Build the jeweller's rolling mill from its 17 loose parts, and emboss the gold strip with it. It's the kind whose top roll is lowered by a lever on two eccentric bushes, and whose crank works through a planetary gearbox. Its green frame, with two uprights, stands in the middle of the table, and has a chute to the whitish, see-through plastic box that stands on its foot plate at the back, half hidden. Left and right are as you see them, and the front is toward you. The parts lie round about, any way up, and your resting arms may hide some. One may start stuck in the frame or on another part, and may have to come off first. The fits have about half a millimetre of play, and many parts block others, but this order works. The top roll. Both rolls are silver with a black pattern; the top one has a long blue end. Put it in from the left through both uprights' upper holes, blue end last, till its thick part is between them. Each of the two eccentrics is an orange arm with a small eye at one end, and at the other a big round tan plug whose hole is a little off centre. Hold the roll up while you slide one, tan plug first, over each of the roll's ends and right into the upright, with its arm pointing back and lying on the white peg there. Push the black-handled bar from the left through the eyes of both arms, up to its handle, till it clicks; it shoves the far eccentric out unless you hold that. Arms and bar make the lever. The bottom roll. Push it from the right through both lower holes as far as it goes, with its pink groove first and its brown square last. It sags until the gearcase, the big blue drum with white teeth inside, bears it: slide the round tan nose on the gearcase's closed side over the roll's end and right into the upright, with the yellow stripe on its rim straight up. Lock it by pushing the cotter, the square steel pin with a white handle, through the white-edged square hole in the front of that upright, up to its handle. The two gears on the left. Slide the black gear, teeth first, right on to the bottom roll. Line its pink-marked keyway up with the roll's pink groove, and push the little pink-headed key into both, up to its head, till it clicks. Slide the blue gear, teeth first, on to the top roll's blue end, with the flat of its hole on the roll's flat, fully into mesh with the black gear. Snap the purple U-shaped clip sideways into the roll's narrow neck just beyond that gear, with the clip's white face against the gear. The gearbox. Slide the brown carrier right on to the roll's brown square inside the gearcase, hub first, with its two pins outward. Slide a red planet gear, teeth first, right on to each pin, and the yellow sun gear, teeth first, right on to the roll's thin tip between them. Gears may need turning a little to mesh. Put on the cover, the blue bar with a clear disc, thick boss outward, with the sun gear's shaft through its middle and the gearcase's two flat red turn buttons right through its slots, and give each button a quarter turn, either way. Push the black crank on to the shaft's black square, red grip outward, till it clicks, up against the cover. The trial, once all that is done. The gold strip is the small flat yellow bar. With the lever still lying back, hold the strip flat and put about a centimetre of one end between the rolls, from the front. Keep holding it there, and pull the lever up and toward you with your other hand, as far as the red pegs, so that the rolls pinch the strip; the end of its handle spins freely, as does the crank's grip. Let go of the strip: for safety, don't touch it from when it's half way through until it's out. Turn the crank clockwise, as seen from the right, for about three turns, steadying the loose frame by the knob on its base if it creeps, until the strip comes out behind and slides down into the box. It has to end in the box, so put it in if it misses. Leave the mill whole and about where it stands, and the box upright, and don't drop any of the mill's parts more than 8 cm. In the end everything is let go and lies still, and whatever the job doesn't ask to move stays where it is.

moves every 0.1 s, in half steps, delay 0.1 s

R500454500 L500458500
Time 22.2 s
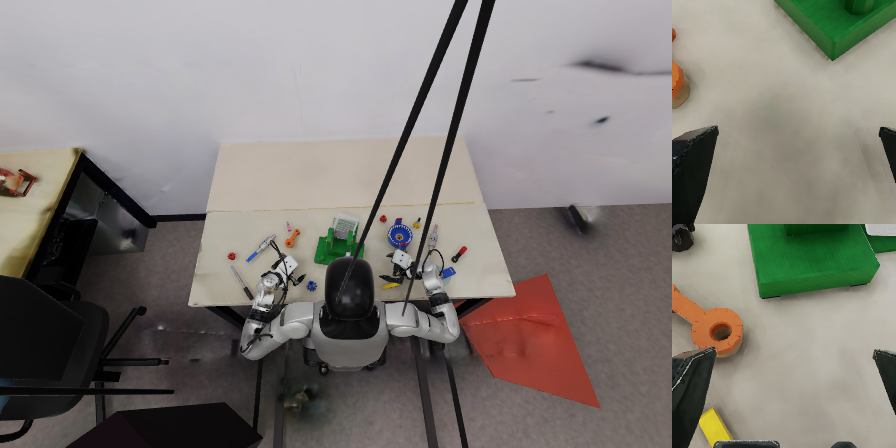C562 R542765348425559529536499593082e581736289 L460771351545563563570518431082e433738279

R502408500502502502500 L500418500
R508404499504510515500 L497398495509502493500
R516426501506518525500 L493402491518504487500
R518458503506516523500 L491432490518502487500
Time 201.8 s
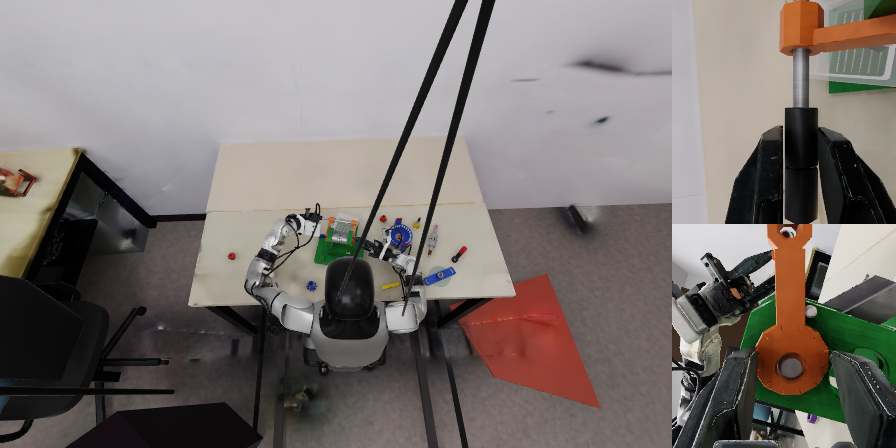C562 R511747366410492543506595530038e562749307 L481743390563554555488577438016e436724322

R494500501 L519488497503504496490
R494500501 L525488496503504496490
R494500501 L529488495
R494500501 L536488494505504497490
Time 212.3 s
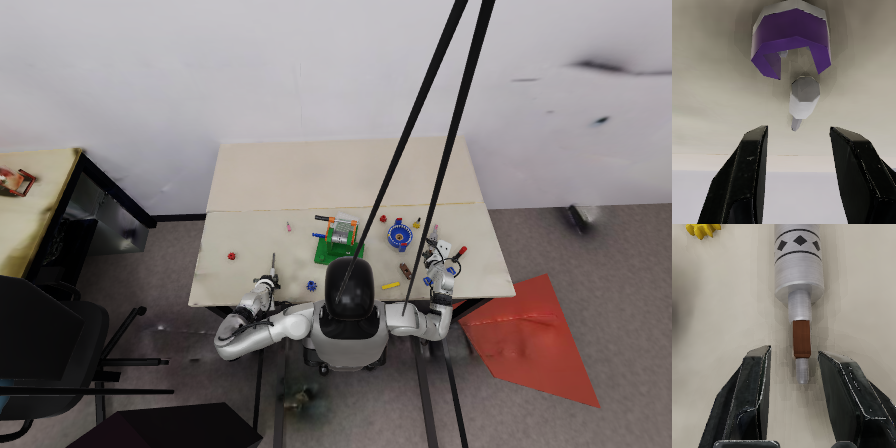C562 R588775364514569571592518464025e575743291 L434771345501576565400502499031e425712276

R521514506497504493500 L497502495
R521514506497504493500 L497502495
R521514506497504493500 L496502497
R521512506499504494500 L496502497
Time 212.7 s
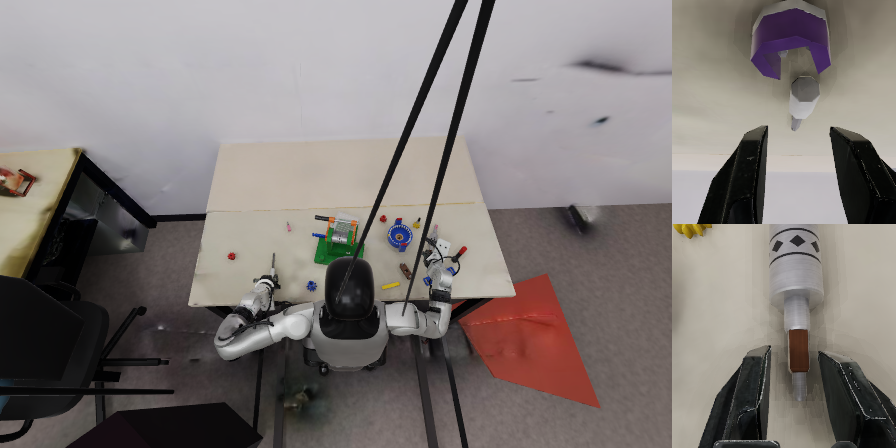C562 R589777366515569570592517464025e575743293 L434771345501576565400502499031e425712276

R521512506499504494500 L496502497
R520508501497504493500 L497502495
R518506499497506493476 L497502495
R517502497497504493476 L497502495
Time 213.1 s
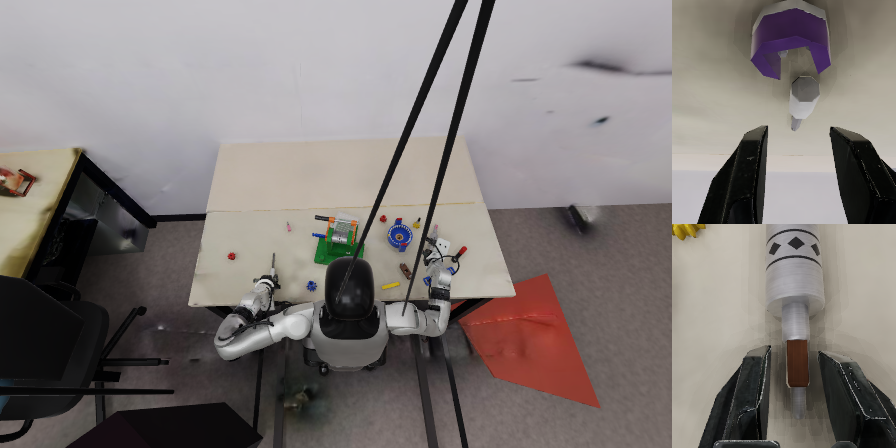C562 R589779367515569571592517464011e575743294 L434771345501576565400502499031e425712276

R517500495499504494489 L498502498
R515500494499504496491 L496502497
R515500494499504496491 L497502495
R515500494499504496491 L497504495
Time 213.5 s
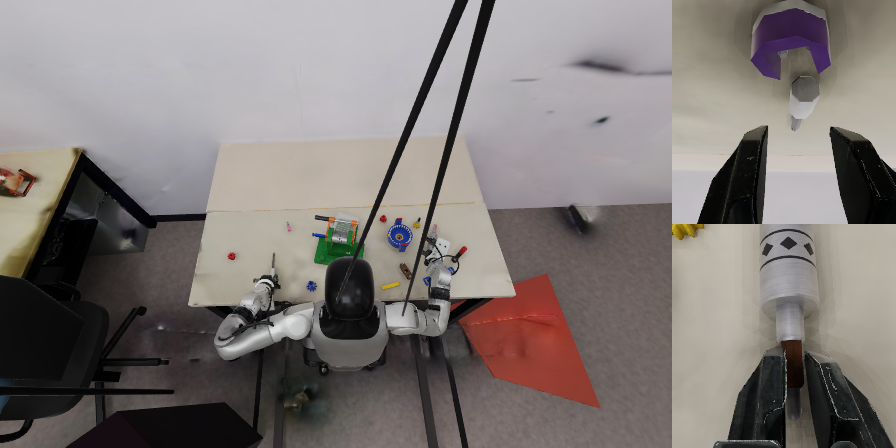C562 R589779367515569571592517464010e575743295 L434771345501576565400502499031e425712276

R515500494499504496491 L496502497
R517500495499504496491 L496502497
R517500495499504496491 L497502495
R517500495499504496491 L497502495
R517500495497504493491 L497502495
R517500495497504493491 L498502498
R517500493497504493491 L496502497
R517500495499504494491 L497502495
R517500495499504494491 L497504495
R517500495497504493491 L496502497
R517500493497504495491 L496502497
R517500493497506495491 L497502495
R515500494499504496491 L497502495
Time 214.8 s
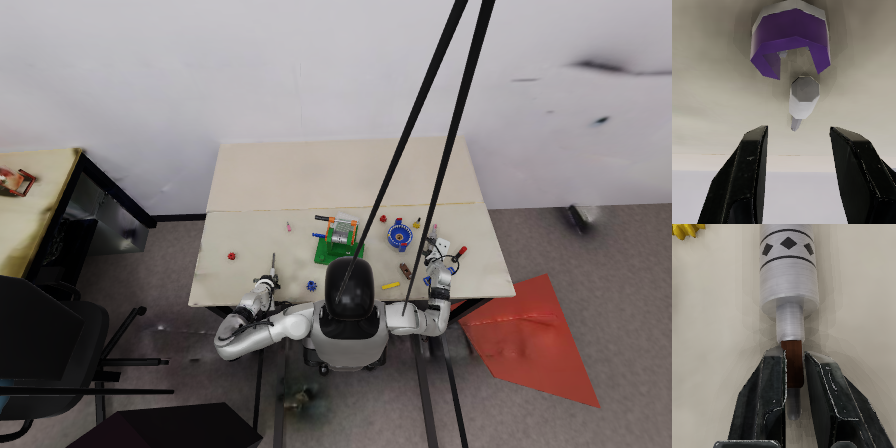C562 R590779368515569570592517464010e575743295 L434771345501576565400502499031e425712276

R517500495499506496491 L497502495
R515500494499504496491 L498502498
R517500495499506496491
R517500495499506496491 L496502497
R517500495499506496491 L497504495
R515500494499504496491 L497502495
R515500494499504496491 L497502495
R515500494499504496491 L496502497
R515500494499504496491 L496502497
R513500494499504496491 L496502497
R511500496 L497502495
R511500496 L497502495
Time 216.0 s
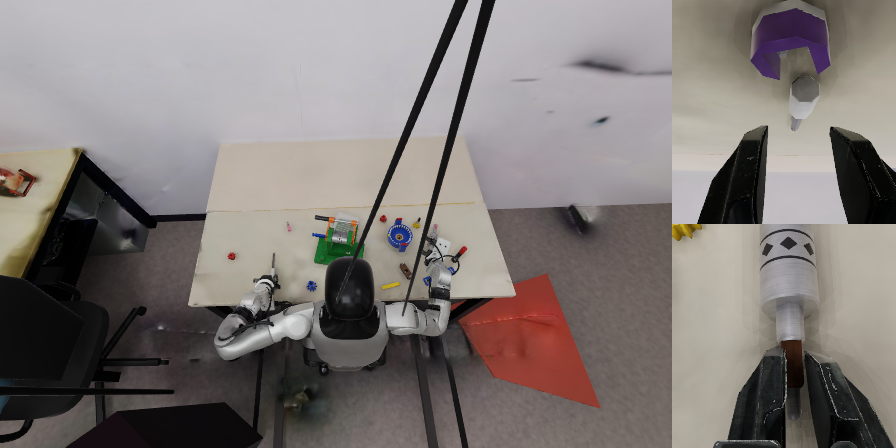C562 R590779367516569570592516464010e575743295 L434771345501576565400502499031e425712276

R509500495 L496502497
R509500495 L496502497
R511476496 L496502497
R511450496 L497502495
R511430508508490491491 L497502495
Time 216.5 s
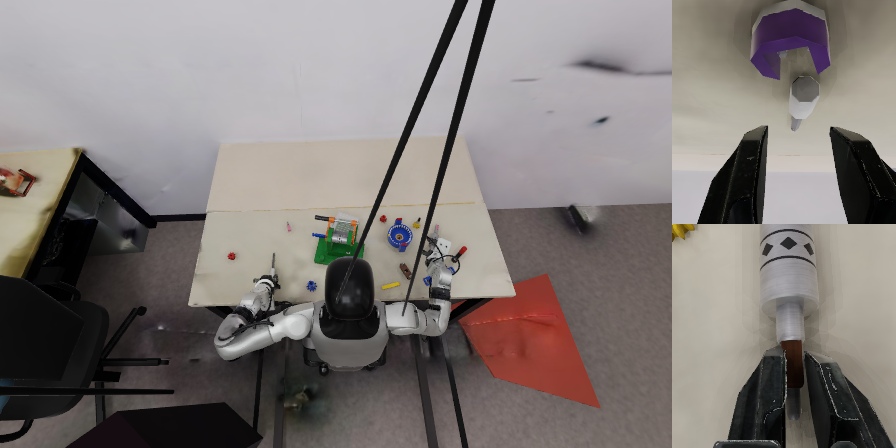C562 R592777366518571569591514462010e576742295 L434771345501576565400502499031e425712276

R510420526515476482491 L497502495
R507422532518466477491 L496502497
R505430531518464477491 L496502497
R495436530520462479491 L496502497
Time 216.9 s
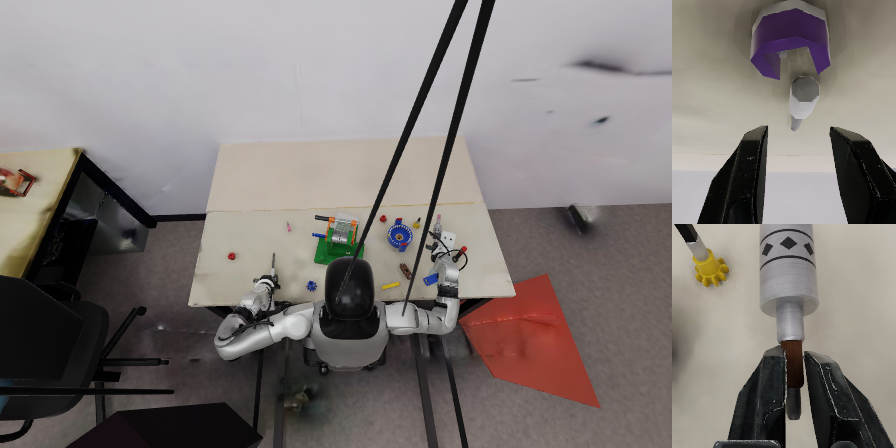C562 R593765370512563576597509477010e580737295 L434771345501576565400502499031e425712276

R493438527519464481491 L497502495
R484450522519462483491 L497504495
R478454521519462485491
R471462517518460487491
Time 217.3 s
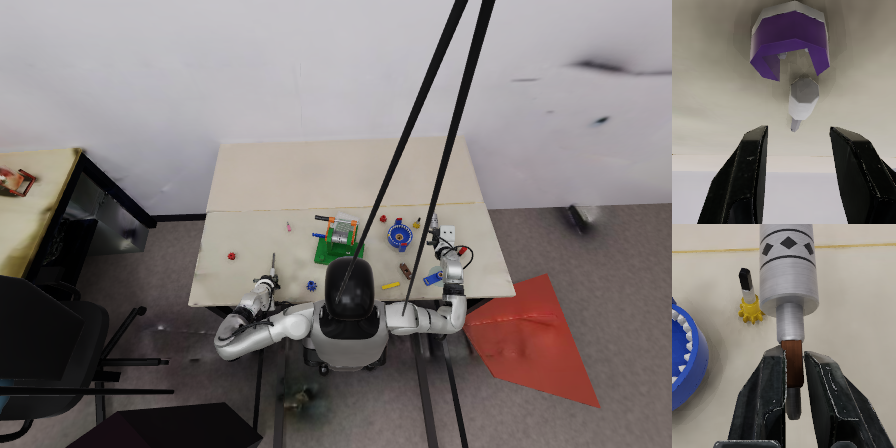C562 R589755376496552585600500505010e583731295 L434771345501576565400502499031e425712276

R465468514516458491491 L498502498
R462474510514458490491 L498502498
R461478503512458490491
R458482499512458488491
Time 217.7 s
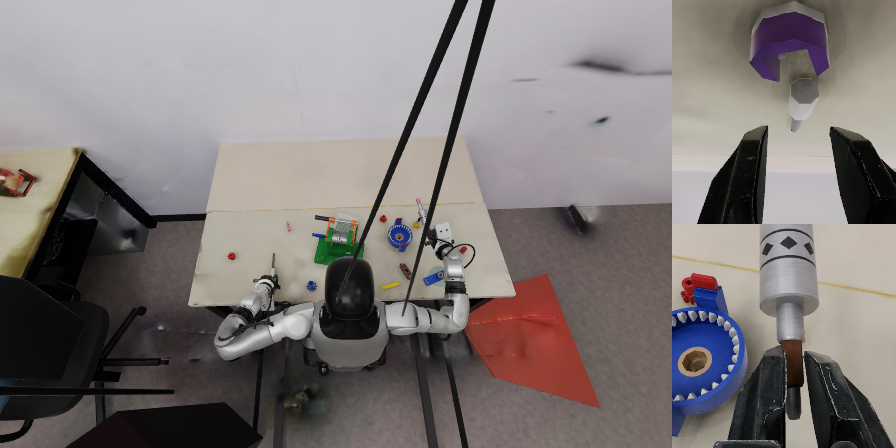C562 R582751378475546585595496531010e584729295 L434771345501576565400502499031e425712276

R459486493511456486491
R458492487509456483491
R459496481507458483491
R455502476505458483491
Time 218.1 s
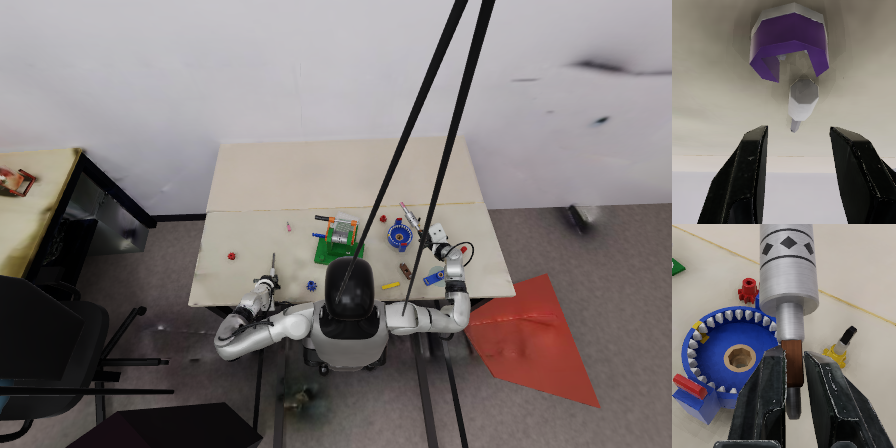C562 R573750376455545577582488555010e585728295 L434772345501576565400502499031e425712276

R454508472501458480491
R452514472499458480491
R450516471498458477491
R448518473498460477491
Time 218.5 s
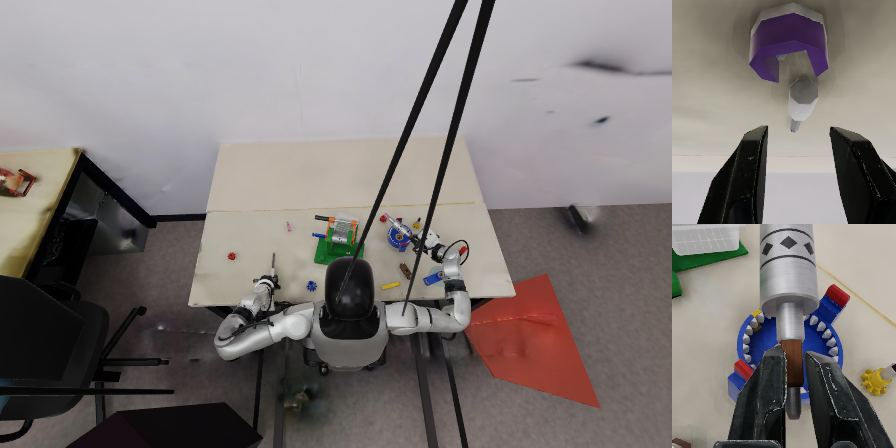C562 R565753371441551563564481575010e585727296 L434772345501576565400502499031e425712276

R446518472498460477491
R448520473497462479491
R457516478497468479491
R467514482499474482491
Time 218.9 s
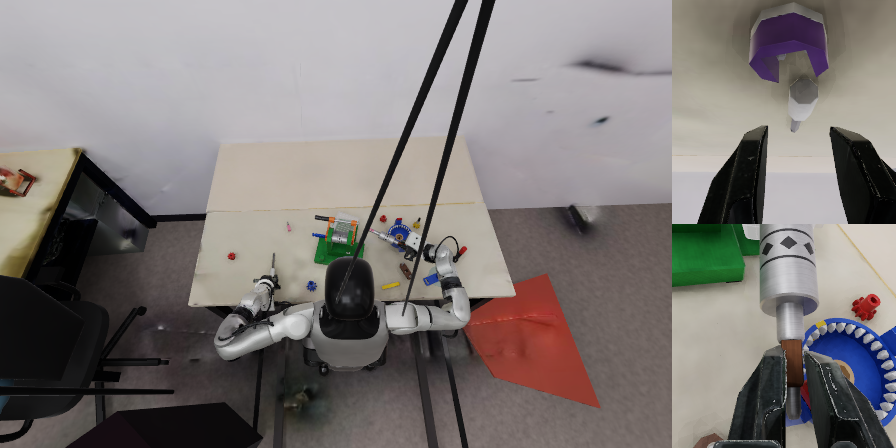C562 R555756366434559547541477588010e585726297 L434772345501576565400502499031e425712276

R481508491500486488491
R487508494499490492491
R487504496499490492491
R487504496499490492491
